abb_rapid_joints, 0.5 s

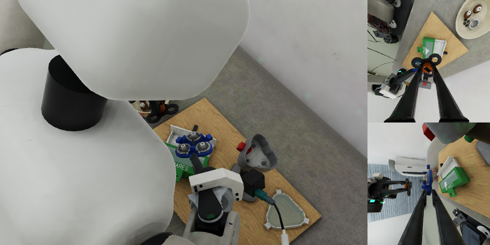R joints -7 -13 34 -10 79 -9 27, 206 29 133, 42 85 -30, -3 -32 -95, 7. L joints -116 55 -133 -32 82 -8 -35, 208 140 182, 3 -28 -96, 81 57 -14, 17. Camera -46 -261 819, 34 44 -83, 79 -61 0
T_ROB_R: MoveAbsJ [-6.9,-12.9,33.6,-9.8,79.1,-9.3,26.9], vmax, fine, tool0;
T_ROB_R: g_MoveTo 7.3;
T_ROB_L: MoveAbsJ [-115.7,54.5,-132.6,-31.7,81.9,-8.5,-35.0], vmax, fine, tool0;
T_ROB_L: g_MoveTo 17.5;

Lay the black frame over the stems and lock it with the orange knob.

T_ROB_R: g_MoveTo 0.0;
T_ROB_L: MoveAbsJ [-111.6,38.2,-124.2,-17.8,93.1,10.8,-37.0], vmax, fine, tool0;
T_ROB_L: g_MoveTo 0.0;
